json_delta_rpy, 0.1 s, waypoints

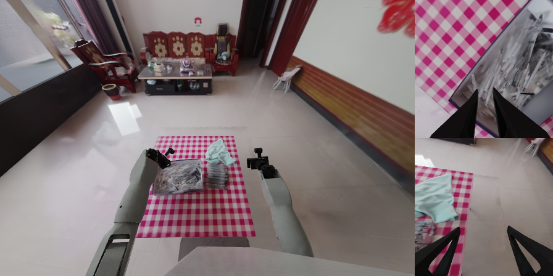R 587 -275 162, 77 -5 -64, 5 -99 13, 89. L 569 347 112, 24 -19 -95, -67 -75 -2, 28. Base. Camera 155 58 880, 66 0 -75, 1 -100 0

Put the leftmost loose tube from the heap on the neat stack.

{"right": {"position": {"x": 0.1, "y": 0.5, "z": 0.7}, "rotation": {"roll": 0.0, "pitch": 0.3, "yaw": 0.0}}, "left": {"position": {"x": 1.8, "y": 13.8, "z": 1.5}, "rotation": {"roll": 0.4, "pitch": -0.6, "yaw": 1.0}, "grip": 0.33}, "base": {"forward": 0.0, "left": 0.0, "turn_left": -0.1}}
